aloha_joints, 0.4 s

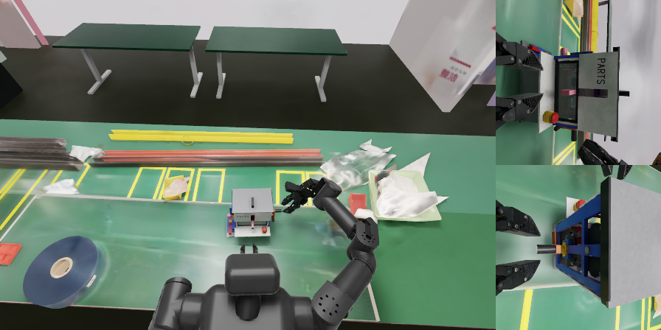R joints -80 -47 84 -74 -27 16 71, 553 -183 190, -3 50 -87, 100 8 1, 40. L joints 6 23 -65 -123 14 12 73, 336 6 159, 97 7 -24, 8 -100 2, 40. Camera -105 0 1324, 64 2 -77, 4 -100 1
[0.097, 0.394, -1.134, -2.143, 0.248, 0.205, 1.279, 0.37, -1.393, -0.828, 1.462, -1.296, -0.466, 0.276, 1.245, 0.37]

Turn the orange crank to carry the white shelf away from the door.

done
